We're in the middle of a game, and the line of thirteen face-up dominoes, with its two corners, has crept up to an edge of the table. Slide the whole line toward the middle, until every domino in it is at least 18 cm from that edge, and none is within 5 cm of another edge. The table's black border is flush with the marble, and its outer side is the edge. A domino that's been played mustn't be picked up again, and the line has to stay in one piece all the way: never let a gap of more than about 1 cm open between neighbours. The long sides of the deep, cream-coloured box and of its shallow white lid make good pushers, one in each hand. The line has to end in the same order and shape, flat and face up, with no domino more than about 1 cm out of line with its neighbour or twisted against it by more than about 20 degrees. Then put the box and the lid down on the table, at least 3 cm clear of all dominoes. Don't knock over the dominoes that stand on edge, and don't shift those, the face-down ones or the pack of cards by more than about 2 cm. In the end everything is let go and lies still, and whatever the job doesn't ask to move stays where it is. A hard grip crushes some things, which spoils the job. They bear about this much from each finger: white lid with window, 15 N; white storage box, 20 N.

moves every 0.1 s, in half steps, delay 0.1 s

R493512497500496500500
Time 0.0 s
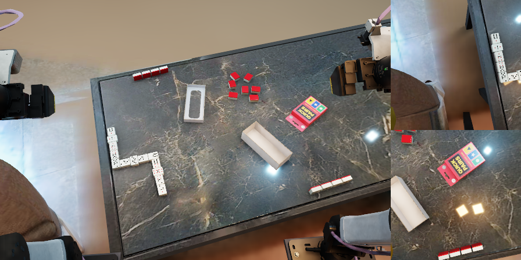C557 R589624356498589546600498509094 L410626340495589546599500511095

R489524496500492500500
R480544492500486500500
R469550490502478500500
R459552493506472501500
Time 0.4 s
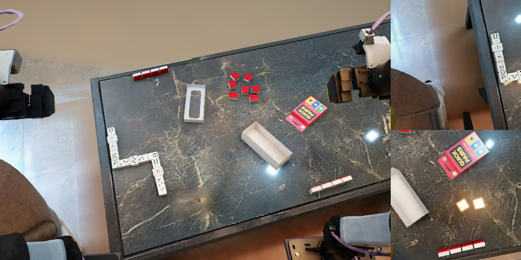C557 R588631355497591541599499511094 L410626340495589546599500511095

R456552495509470502500
R455554500509470502500
R453554502509470502500
R453554502509468504500
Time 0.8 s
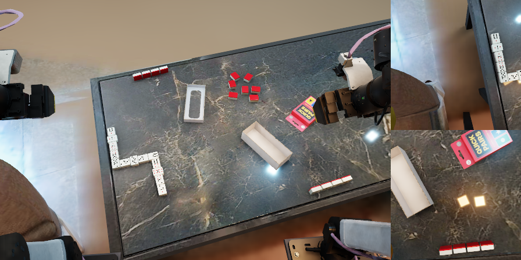C557 R583643352492592538597499523094 L410626340495589546599500511095

R453556502511468504500
R455554500511468504500
R453554500511468504500
R453554502509468504500
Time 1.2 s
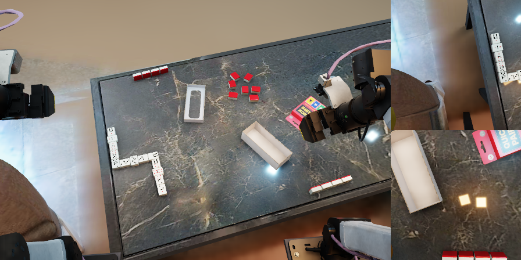C557 R577655350487593535593500536094 L410626340495589546599500511095

R451556503509468504500
R451556501509468504500
R455550502509470504500
R464532504510478506500
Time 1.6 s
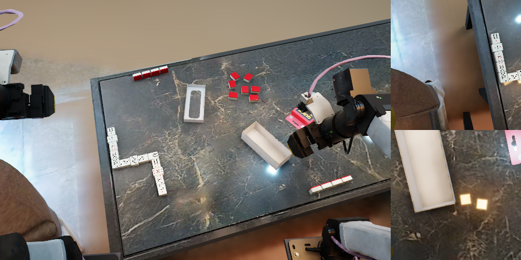C557 R572667348482593531587500549094 L410626340495589546599500511095

R469524507510480506500
R469520507510482506500
R470524503507482505500
R471522500505484505500
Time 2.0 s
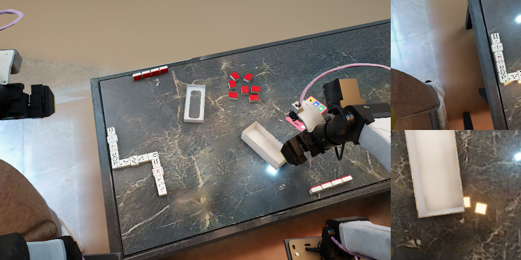C557 R568673347479593531583500555094 L410626340495589546599500511095

R476516501503486505500
R478514503503488505500
R478514501503488505500
R479516497501488504500
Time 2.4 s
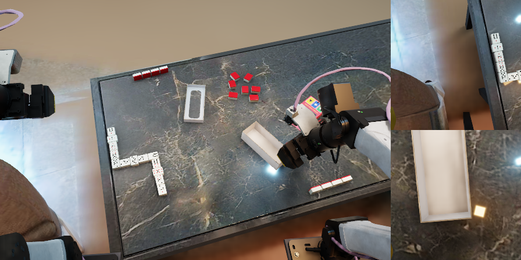C557 R567675347478592532581499559094 L410626340495589546599500511095

R479516497501488504500
R479514498501490504500
R483510498501490504500
R485506499501492504500
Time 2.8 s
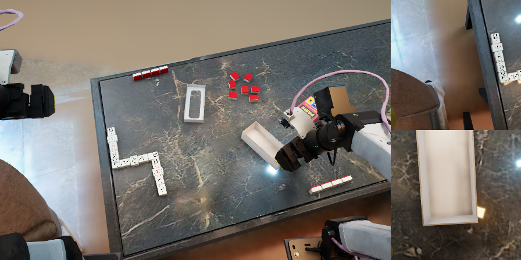C557 R565678347477592531579499561094 L410626340495589546599500511095

R487502499501494504500
R487502499499494504500
R487504497499494504500
R487504497499494504500
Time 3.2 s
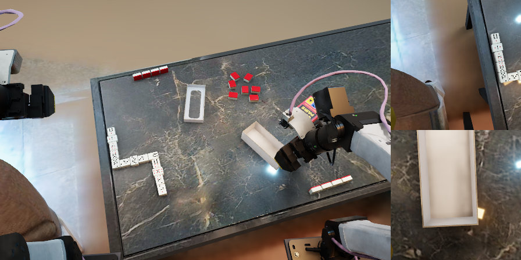C557 R565678347477592531579499562094 L410626340495589546599500511095

R489502498499496504500
R493500497
R496500499
hold
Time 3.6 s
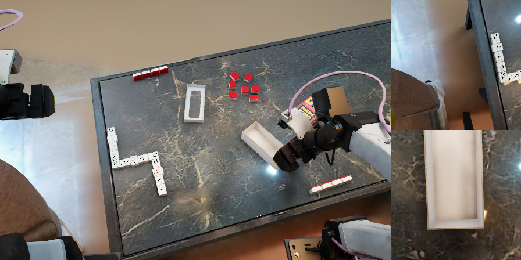C557 R564678347475592530577500563094 L410626340495589546599500511095

hold
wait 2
R493508508
R487516513
R477530526
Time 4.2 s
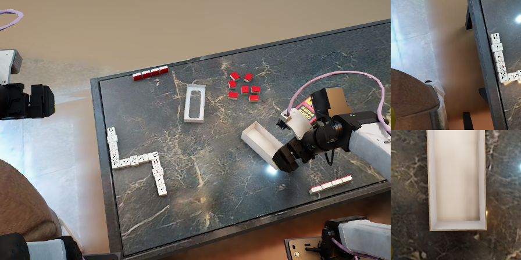C557 R563678347474592530577501564094 L410626340495589546599500511095

R473538535
R482530531504504499500
R489526531506506499500
R492522530508508498500
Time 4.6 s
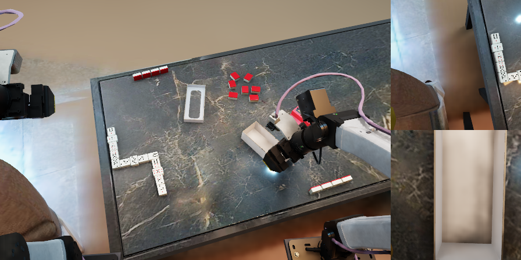C557 R558685350473592527575503567094 L410626340495589546599500511095

R492526528506508499500
R497524521503508497500
R500518520503508497500
R502514518505508497500
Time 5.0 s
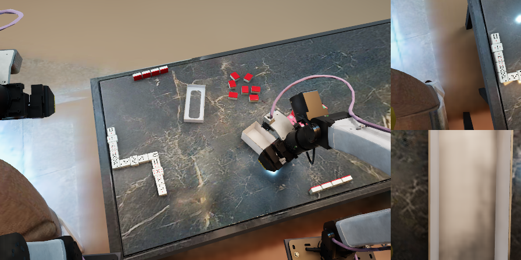C557 R556689353473592528575502566094 L410626340495589546599500511095

R502516516503506497500
R501518514503506497500
R503512512502506498500
R505512511502506498500
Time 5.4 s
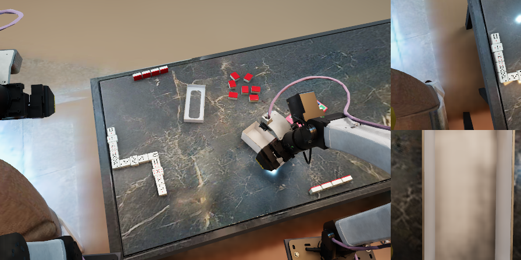C557 R555691354472592529575502566094 L410626340495589546599500511095

R505512511502506498500
R504510509502506498500
R505508505502506498500
R507504505502506498500
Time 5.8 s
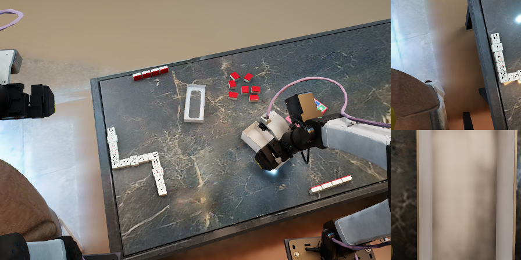C557 R555693355472592529575502566094 L410626340495589546599500511095

R507502505502506498500
R507502505502506498500
R507502503501506496500
R507502503501506496500
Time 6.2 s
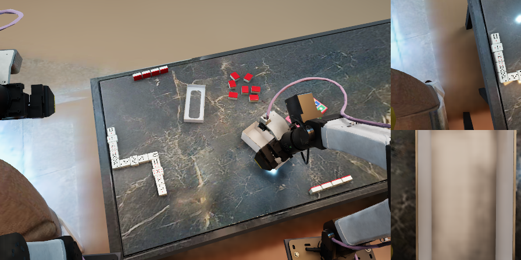C557 R555693355473591530576501565094 L410626340495589546599500511095

R504500501
hold
hold
hold
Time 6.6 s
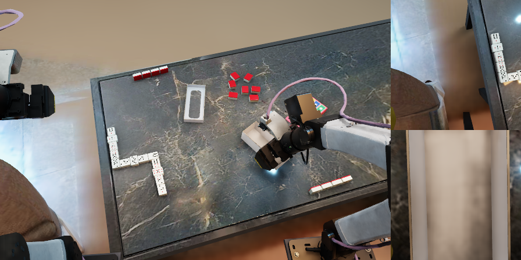C557 R555693356475592531577500564094 L410626340495589546599500511095

hold
hold
R500500500500498502461
R500500500500498502461
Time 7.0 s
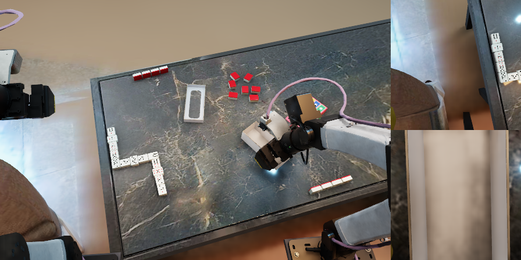C557 R555693356475592531577500564085 L410626340495589546599500511095

R500498500500498502479
hold
hold
hold
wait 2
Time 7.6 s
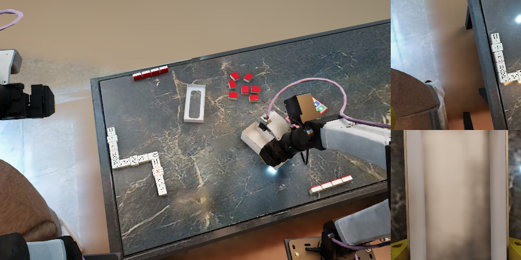C557 R555693355475592531577500564058 L410626340495589546599500511095

hold
hold
hold
R498490498
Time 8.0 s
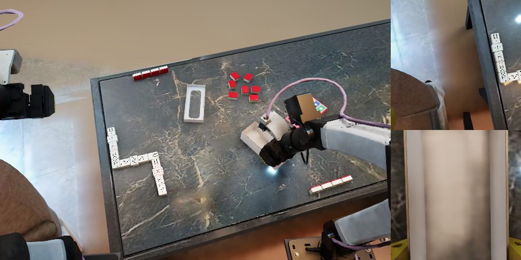C557 R555693355474592530576500564058 L410626340495589546599500511095

R495482497
R483466489500504500500
R474450485500508498500
R454450476500516498500
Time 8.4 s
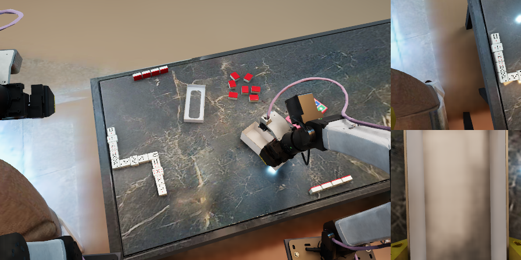C557 R554691354473592530576501565058 L410626340495589546599500511095

R445454473502524498500
R443474466499532496500
R447486465499538496500
R448490469499542496500
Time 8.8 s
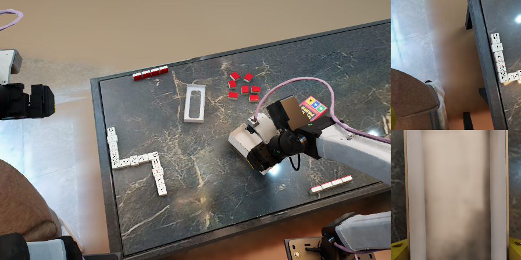C557 R543686347474591531578501562058 L410626340495589546599500511095

R446490471501544496500
R445488475503546497500
R444488478505546497500
R444492478505546495500
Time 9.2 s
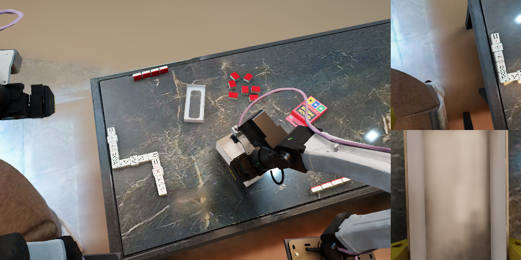C557 R532685339477592532585503553058 L410626340495589546599500511095

R446494477505546495500
R444494478507546494500
R446494477509546496500
R445494475509544496500
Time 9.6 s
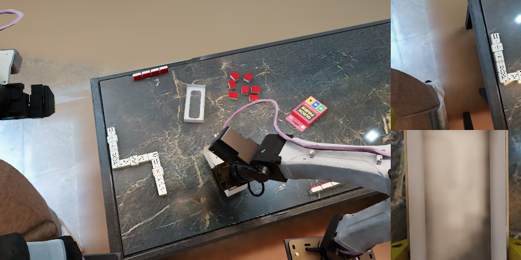C557 R521685332483593533591502540058 L410626340495589546599500511095

R445494475509544496500
R446496477509544494500
R450500478511540493500
R471502488511534493500
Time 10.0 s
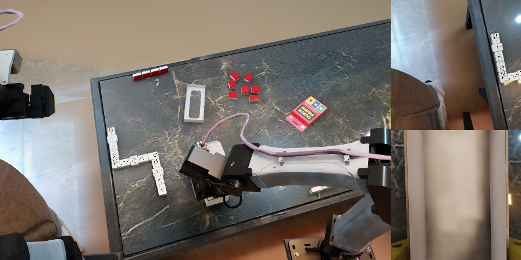C557 R510685325488593535596502527058 L410626340495589546599500511095

R484510493511528493500
R492514500511522493500
R488518501513518493500
R486516501513512493500
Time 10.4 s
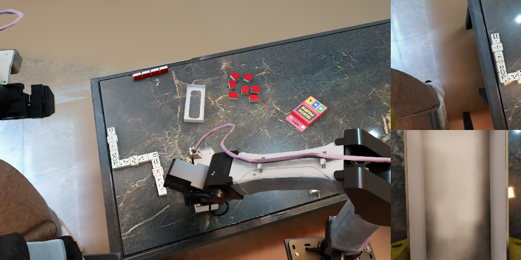C557 R505688321492593535599502517058 L410626340495589546599500511095

R489512505513510495500
R490510510513508495500
R490510512514508497500
R490512510514506497500
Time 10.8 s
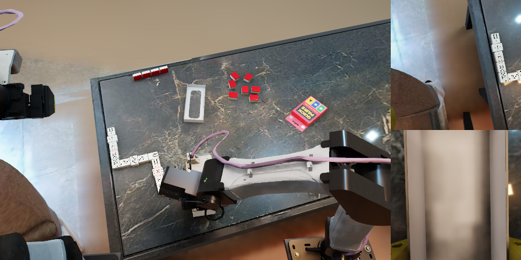C557 R504690320494593535599500514058 L410626340495589546599500511095

R490510510514504497500
R490512510514504497500
R494508512513504495500
R497506513513504495500
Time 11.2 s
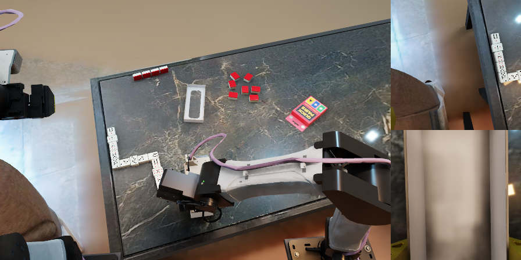C557 R503692320494593536599501514058 L410626340495589546599500511095

R499502513513504495500
R499502513511504495500
R501502512511504495500
R501502512511504495500
R500502510511504495500
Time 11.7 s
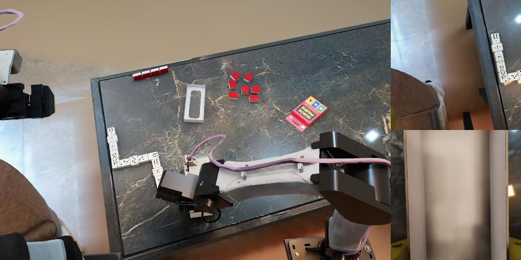C557 R503693320495593537599501513058 L410626340495589546599500511095

R500498508507502496500
R499496506
R501496504
R504500501
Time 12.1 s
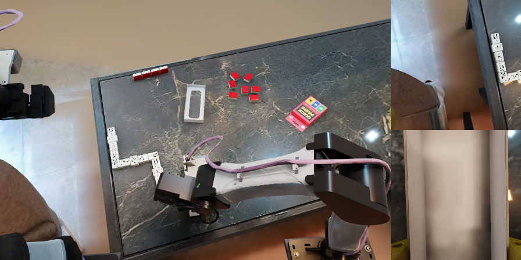C557 R502693321496591540599499512058 L410626340495589546599500511095

R504502499
R504502499
hold
hold
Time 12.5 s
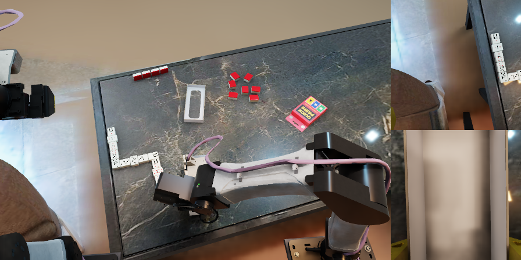C557 R502693321496591541599499512058 L410626340495589546599500511095

hold
hold
R500500500500500500537 L513508495
R500500500500500500537 L526516490
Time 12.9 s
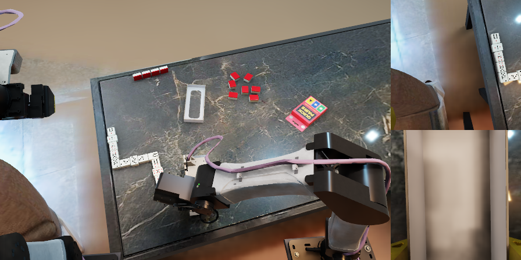C557 R502693321496591541599499512066 L410626340495589546599500511095

R499486504500500500521 L547526481
R500472508 L556528475
R498450521 L562530474502492502500
R498434529 L560532474502490502500
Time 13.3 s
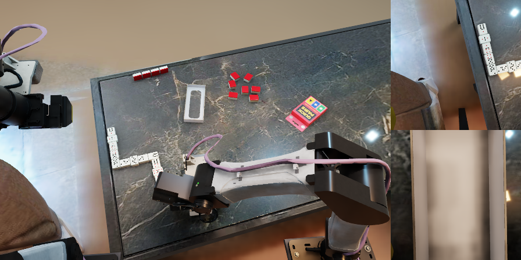C557 R502691321497591541599498512094 L420631337499590544600499506095

R501432551 L558536477502486502500
R502436565498502502500 L554538478502484502500
R504454573498502500500 L554536478503484503500
R502470575496502501500 L553534480505482503500
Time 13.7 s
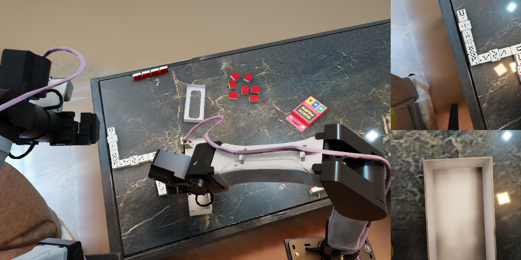C557 R501683330498591542600498508094 L432638333500591542600499504095

R498490574494502499500 L553534480505482503500
R496508575491500498500 L551536480504480501500
R496516575491500498500 L551536480506480501500
R496514575492500500500 L551536480506480501500
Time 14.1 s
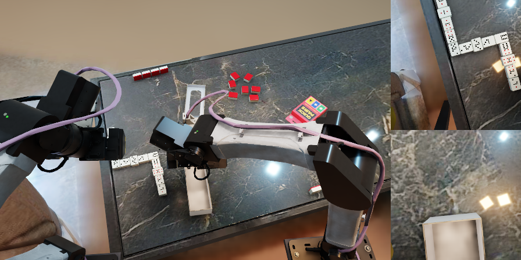C557 R501680344500591542600498503094 L445645328499591541600499503095

R492506575492502502500 L553536480507482503500
R488504576492502502500 L553536482507480503500
R490506576492502502500 L554540486505482503500
R494510575492500500500 L554542486505482503500
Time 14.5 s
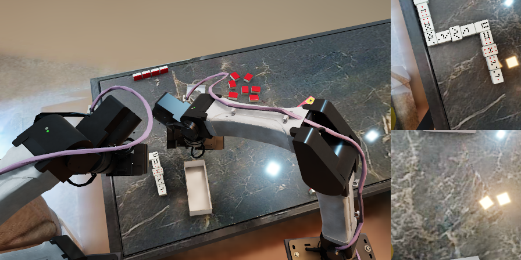C557 R500681358502591540600499499094 L457651323499591541600499504095

R496512575492500500500 L554540486505482503500
R494510575492502500500 L556540483505482503500
R494510573492502502500 L554542486505484503500
R495512571490502502500 L554544486505484503500
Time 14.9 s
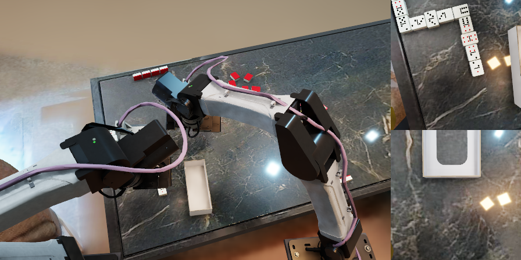C557 R500682372504592539600498494094 L469658319498592539600499506095

R499512558490500500500 L556542485507486503500
R498512546490500500500 L558542485507486503500
R500512520492498500500 L558540483507488503500
R500510502492496500500 L558538485507488503500
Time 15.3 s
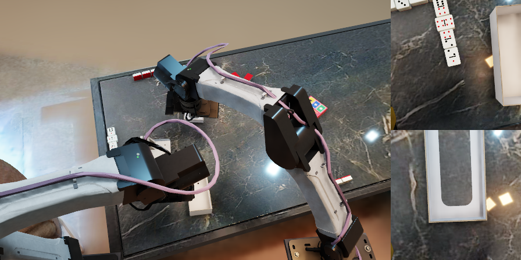C557 R499682383505592538600499491094 L480666314497592538600500508095

R501508494492496500500 L562536486506488501500
R497506495494496501500 L563528490508490500500
R493506497495496503500 L547514498508490498500
R493508497497496503500 L539508501510492498500
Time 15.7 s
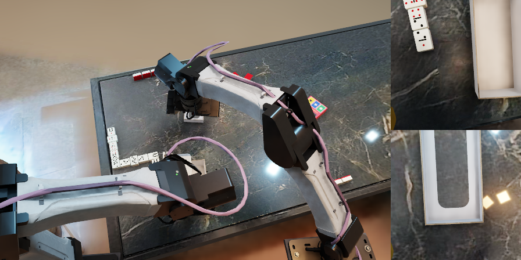C557 R500683383506593537600497491094 L489674310496593537600501509095

R496506499 L531504501508492500500
R496506499 L531506501509494502500
R496504501 L527508500507496505500
R498504500 L515504503507496505500
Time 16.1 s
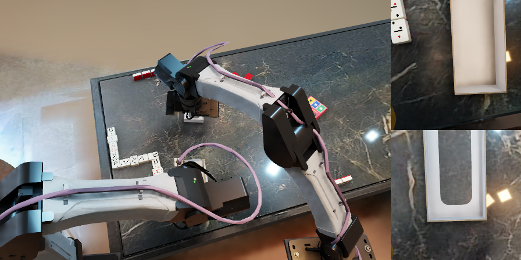C557 R499683382504593535600498493094 L497677308497593537599499511095

L512500506507496505500
L510498506507496505500
L512500506507496505500
L509502504507498505500
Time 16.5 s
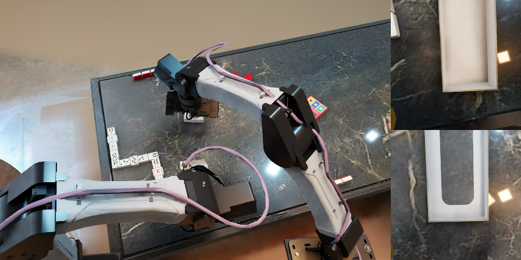C557 R499683383504594535600499493094 L500679307497593537599498512095

L509502504507498505500
L505498505507498505500
L502496508507498505500
L498494509508498507500
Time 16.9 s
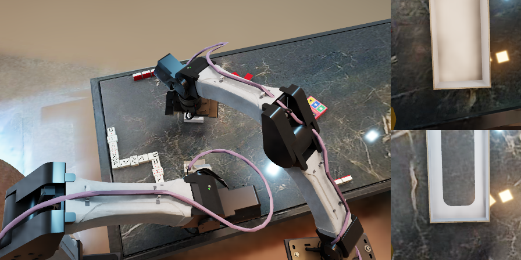C557 R499683383503593536600499493094 L502680307497593537599498512095

L496494509508498507500
L496494509508498507500
L494494510508498507500
L492494508506498507500
